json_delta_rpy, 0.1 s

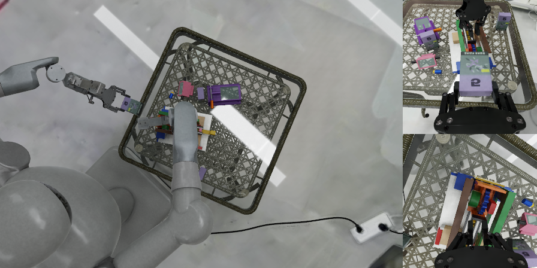R 457 14 130, -13 17 -98, 63 78 5, 13. L 380 198 183, 37 -79 -49, -91 -42 -1, 50. Camera 414 -191 1491, 7 7 -99, 71 -70 0

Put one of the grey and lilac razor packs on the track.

{"right": {"position": {"x": -0.6, "y": -0.7, "z": 0.2}, "rotation": {"roll": 0.1, "pitch": -0.9, "yaw": 3.9}, "grip": 0.20}, "left": {"grip": 0.10}}
